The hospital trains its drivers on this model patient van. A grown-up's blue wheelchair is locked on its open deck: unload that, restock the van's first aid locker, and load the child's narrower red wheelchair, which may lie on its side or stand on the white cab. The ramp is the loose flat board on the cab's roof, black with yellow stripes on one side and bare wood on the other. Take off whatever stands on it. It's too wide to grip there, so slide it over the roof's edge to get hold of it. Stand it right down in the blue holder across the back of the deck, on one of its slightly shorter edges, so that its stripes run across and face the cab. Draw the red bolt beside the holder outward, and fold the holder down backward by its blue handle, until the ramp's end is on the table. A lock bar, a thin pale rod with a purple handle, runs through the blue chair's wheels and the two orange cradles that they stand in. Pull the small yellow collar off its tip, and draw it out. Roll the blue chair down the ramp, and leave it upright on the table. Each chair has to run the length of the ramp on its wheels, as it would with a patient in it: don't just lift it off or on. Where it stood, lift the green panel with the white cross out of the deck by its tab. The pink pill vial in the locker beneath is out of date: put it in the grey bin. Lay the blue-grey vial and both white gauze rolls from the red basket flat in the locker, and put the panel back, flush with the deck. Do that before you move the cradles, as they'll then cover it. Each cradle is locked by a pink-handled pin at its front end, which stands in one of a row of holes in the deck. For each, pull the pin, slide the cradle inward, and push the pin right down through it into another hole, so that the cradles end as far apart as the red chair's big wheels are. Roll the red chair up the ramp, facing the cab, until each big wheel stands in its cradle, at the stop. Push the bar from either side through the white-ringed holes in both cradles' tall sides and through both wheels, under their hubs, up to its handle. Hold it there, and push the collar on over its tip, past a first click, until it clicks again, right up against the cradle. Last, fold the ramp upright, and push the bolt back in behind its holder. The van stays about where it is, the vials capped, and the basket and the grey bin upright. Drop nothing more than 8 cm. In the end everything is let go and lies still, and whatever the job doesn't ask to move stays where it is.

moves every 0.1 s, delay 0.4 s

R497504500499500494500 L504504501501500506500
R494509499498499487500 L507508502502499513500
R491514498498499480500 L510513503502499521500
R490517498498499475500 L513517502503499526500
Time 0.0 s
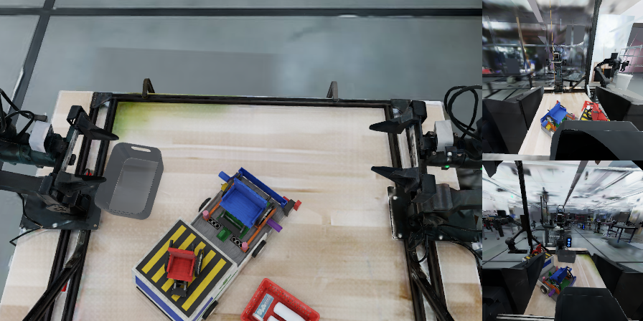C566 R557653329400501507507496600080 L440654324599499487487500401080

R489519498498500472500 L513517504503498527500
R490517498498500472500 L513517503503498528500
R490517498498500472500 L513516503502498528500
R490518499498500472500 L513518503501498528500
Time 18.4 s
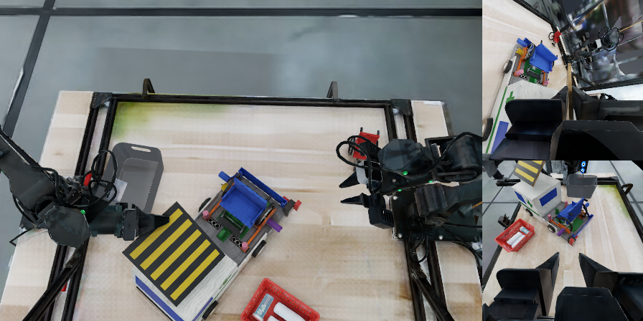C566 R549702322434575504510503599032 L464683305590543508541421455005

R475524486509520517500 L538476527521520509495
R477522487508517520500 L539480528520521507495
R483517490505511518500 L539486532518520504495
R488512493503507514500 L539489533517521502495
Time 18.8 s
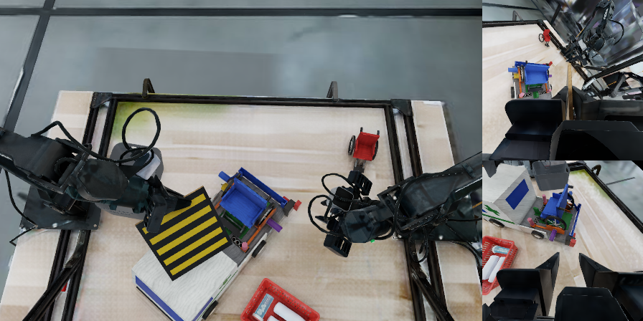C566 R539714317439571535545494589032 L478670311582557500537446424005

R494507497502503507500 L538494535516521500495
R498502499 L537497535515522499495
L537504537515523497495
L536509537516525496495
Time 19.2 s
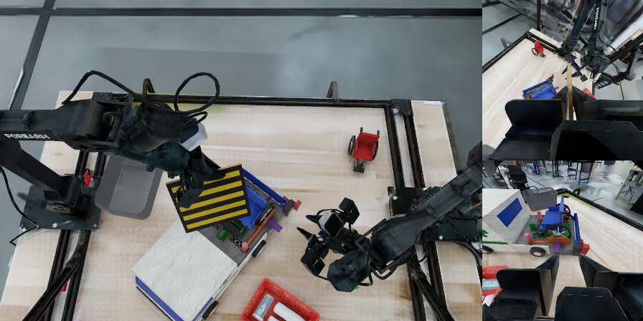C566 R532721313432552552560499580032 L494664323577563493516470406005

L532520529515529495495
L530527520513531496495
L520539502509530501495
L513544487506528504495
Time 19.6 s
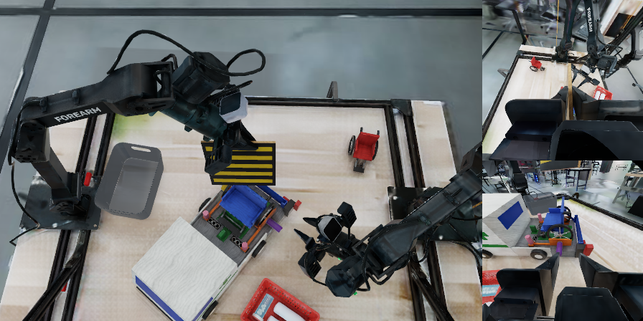C566 R532721313431550553561500579032 L509666338575563481483490402005

L504543481503519506495
L501538484502512505495
L500531491500505504495
L501525498
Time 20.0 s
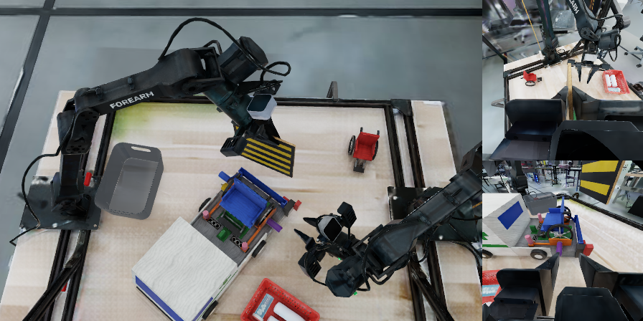C566 R532721313431550553561500579032 L518681340563567460445502417005

L500513500
L500504500
hold
hold
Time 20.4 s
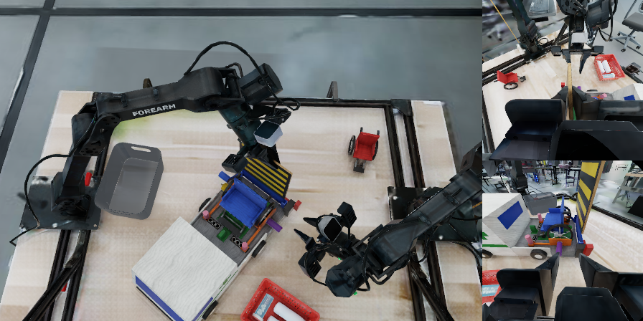C566 R532721313431550553561500579032 L517694335554570454436500423005

hold
hold
L500503500
L500507500500501500495
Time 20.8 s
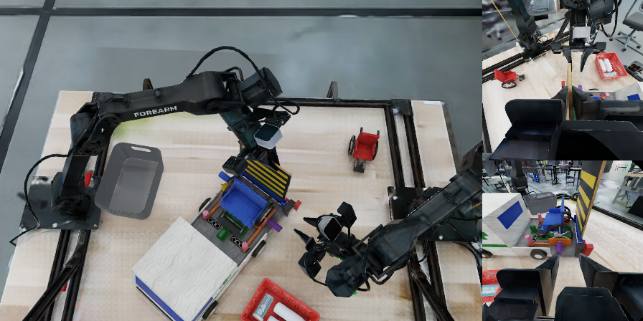C566 R532722313431550553561500579032 L517695336555570454436500423005

L500507500
L500503499
L500503500
L500506500
L501508500
L501507500
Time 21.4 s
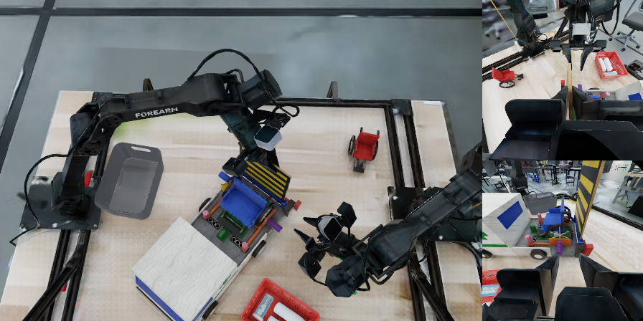C566 R532722313431550553561500579032 L517697336554570454436499423005

L500508500
L500508500
L500506500
L500502500
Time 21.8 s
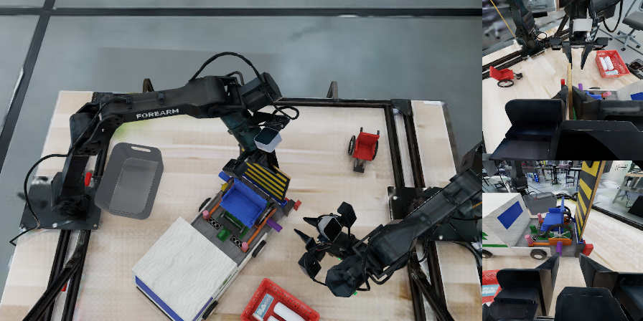C566 R532722313431550553561500579032 L517699336554570454436500423005

hold
hold
hold
hold
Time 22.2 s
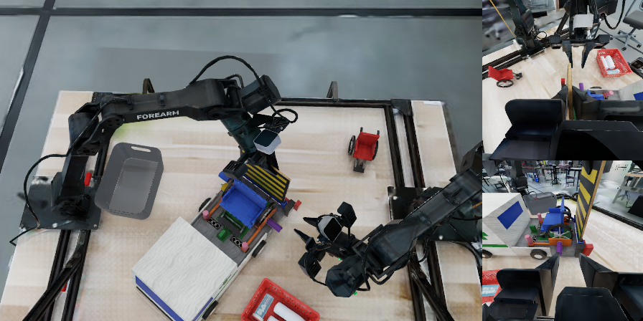C566 R532722313431550553561500579032 L517701336554570454435500424005

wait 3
R503503506502501502500 L501506500
R507505512504501505500 L501510500
R511509520506500507500 L500514500
R513511523507500508500 L501513500
R512509521506501507500 L501508500
R509507517505501506500 L500502500
R505504509503500503500 L500501499500500500523
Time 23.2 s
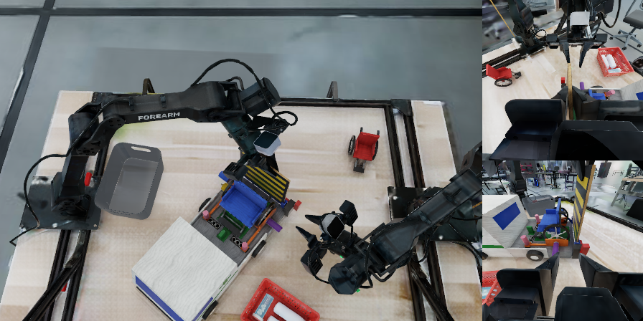C566 R534723317429543555561500579032 L517704336554570454435500424005

R502501503 L500501500500500500523
L500500499500500500518
hold
hold
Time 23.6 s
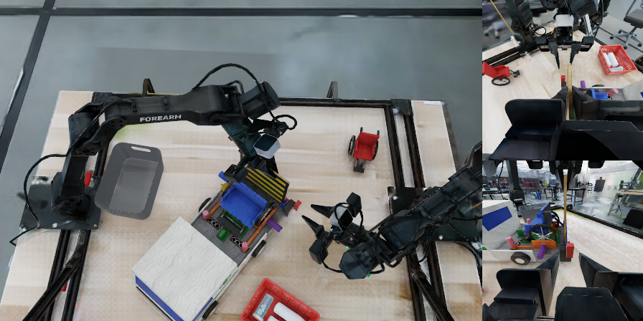C566 R538725323426533558561500579032 L517706336554570454435500424009

hold
hold
L494493505
L489486509
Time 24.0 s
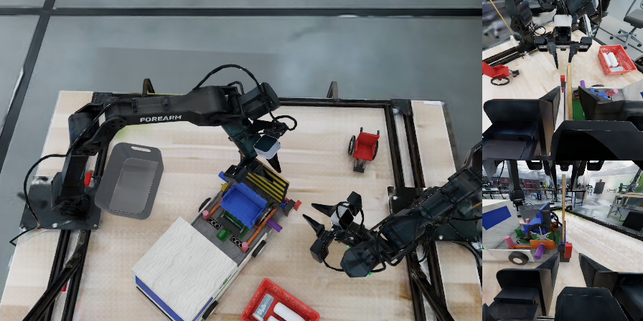C566 R538726323426533558561498579032 L517707336554570454436499424027

L480474504
L473466496501499501500
L460480490503498503500
L450497489505498505500
L450521499505500503505
L455534510505502500505
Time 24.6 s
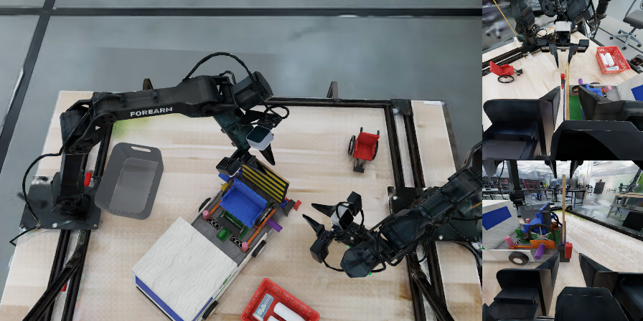C566 R538726323426533558561499579032 L511697337555570455436500423027

L461543520503502497505
L467544524502502494500
L478543525498501495500
L487541525496500498500
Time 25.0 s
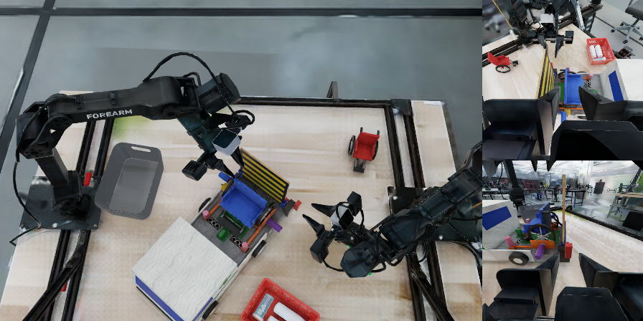C566 R538726323426533558561499579032 L491702337552575460436503423031

L494532518495500501500
L497524511496500502500
L499513505
L499505501
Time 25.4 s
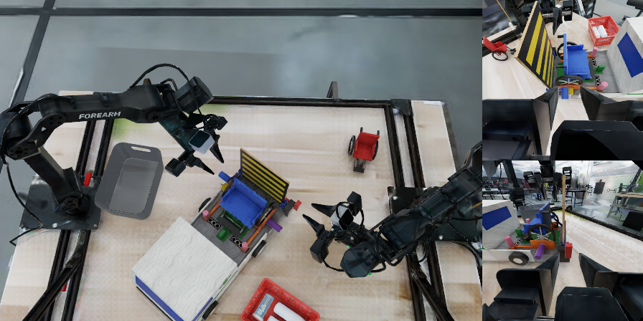C566 R538726323426533558561499579032 L482718347556571458436506424033

hold
hold
R495503505 L503505497
R490505507 L507510494
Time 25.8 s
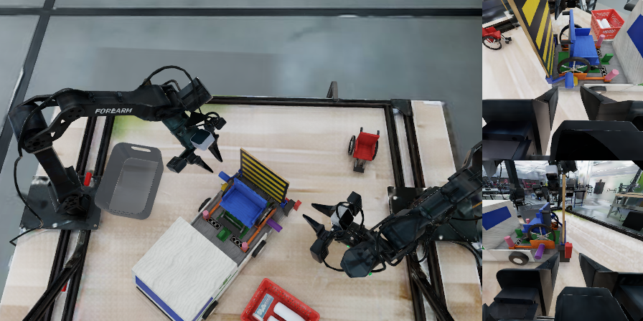C566 R538726323426533558561499579032 L481724350555571456436502423033

R487505510 L509513492
R487505510 L509514492
R487505510 L509513493
R488505509 L508512493
R493503505500500500468 L504506496500500500483
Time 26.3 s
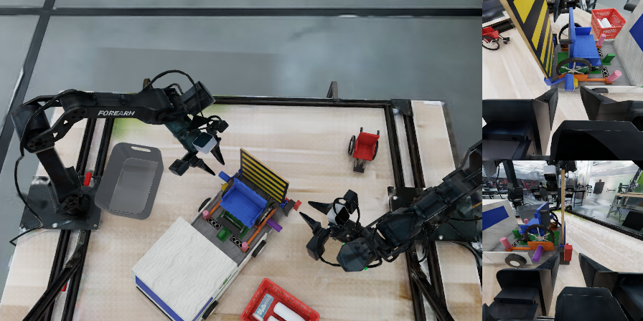C566 R535727325426533558562499579032 L483727348555571456436502424033

R497501501500500500468 L501502498500500500483
R499500499500500500480 L500500500500500500489
R499499500500500500486
R499500500500500500486
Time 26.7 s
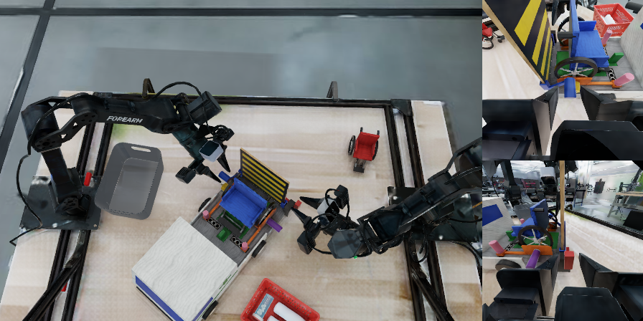C566 R531729329426533559562498579020 L486732346555571456436502424027

R500500500500500500486
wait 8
R505500496
R509500492
R511501491
R511501492
R507500495
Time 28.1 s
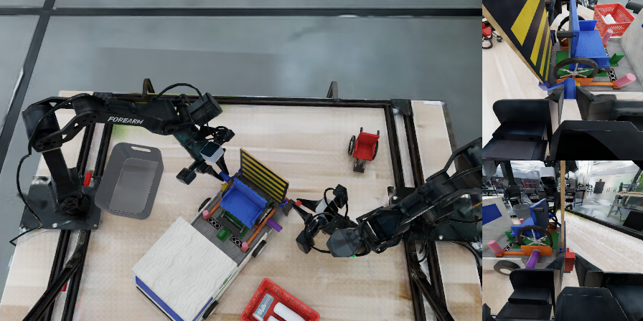C566 R532729329426534559562498579015 L486732346555571456436502423017

R502500498
hold
hold
R501500500500500500520 L503496503499500501500
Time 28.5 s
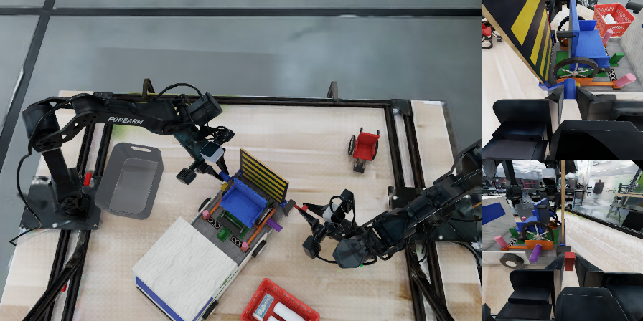C566 R536729325426533559562499579015 L486732346555571456436502423017

R500500500500500500520 L505493507497500502500
R507498495500500500517 L508491510497500502500
R513495490 L509490511497500501500
R513496478498501494500 L509492512498500502500
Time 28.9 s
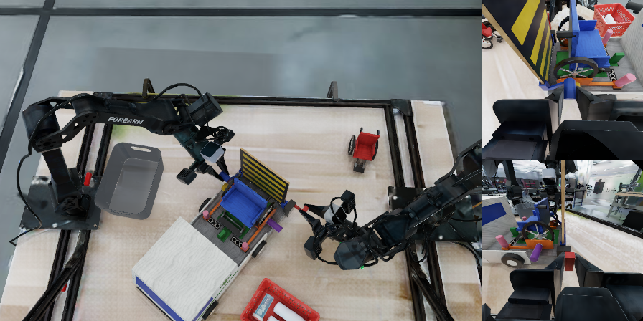C566 R536729325426533559562499579017 L486731346554571455436501423017

R510499469498503488500 L510493513498500502500
R499498467493504483500 L510494513498500502500
R490498470487504480500 L510497513497500502500
R477496480484502479500 L509499513497500502500
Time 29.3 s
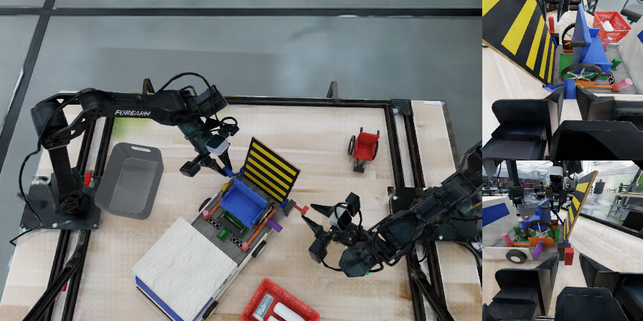C566 R538728321427535558562498579034 L489728349552570451435494424018

R469494488482501481500 L509500512497500502500
R465498502482499483500 L509501513497500502500
R467502510483497484500 L509502513497500503500
R477506512486497488500 L509503512497500502500
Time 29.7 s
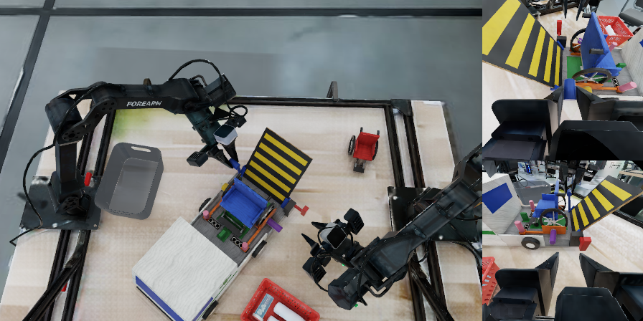C566 R535728310443561555566494575034 L493727354549570449436490424018

R487505508488497492500 L509505511498499502500
R495504503493498497500 L509506511498500502500
R499502501 L509507511497500502500
L508508510497500502500
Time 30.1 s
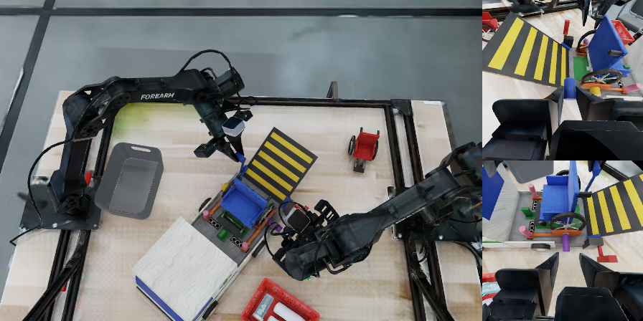C566 R522728313457583536563498578034 L497728358547570445436484425018

L507510509497500502500
L505507507498500502500
L504506505
L503505504499500501500
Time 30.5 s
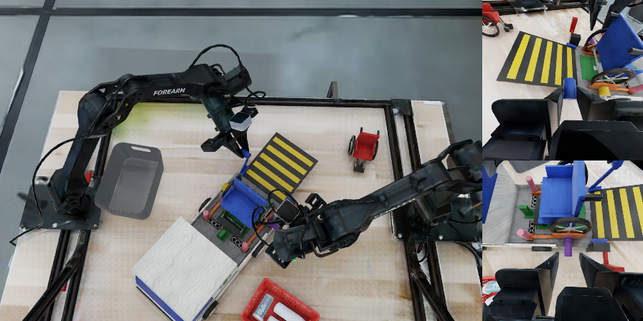C566 R521730314459586531562501579034 L500731363545569443437479425019

L503506504
L502503502
L501501501
hold
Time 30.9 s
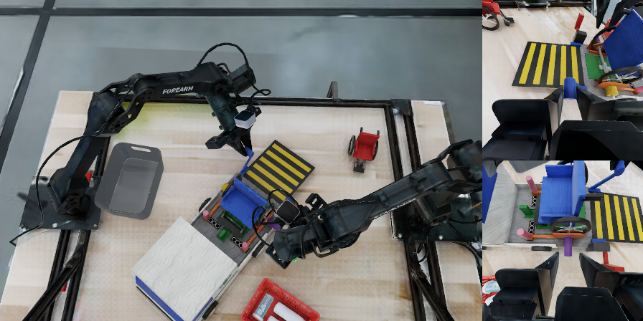C566 R521730314459586531562501579034 L502734365543569441438476426018

hold
L501500501499500500518
L500501501499500500518
L501500500500500500512
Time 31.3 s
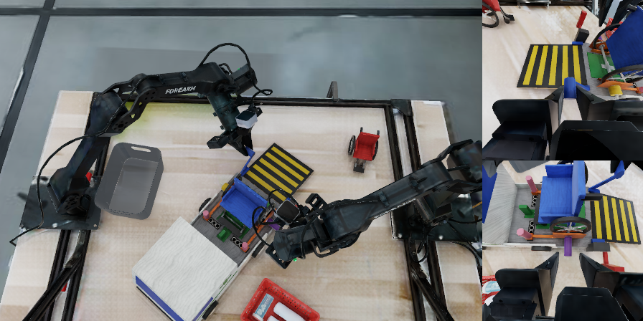C566 R521730314459586531562501579034 L502734365543568441438475426018

hold
hold
hold
hold
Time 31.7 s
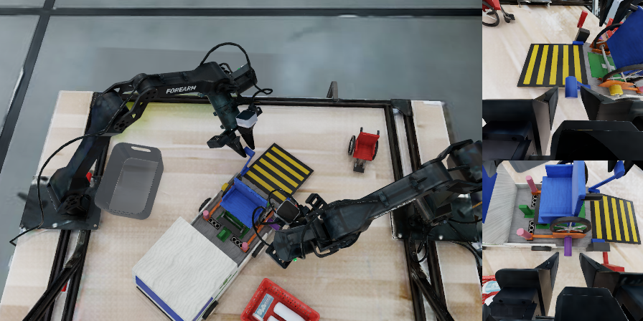C566 R521730314459586531562501579034 L502735365543568441438474426035

L495493506
L490484512
L477478507507499505500
L467474499512498509500
L466484475519500510500
L469496456523502508500
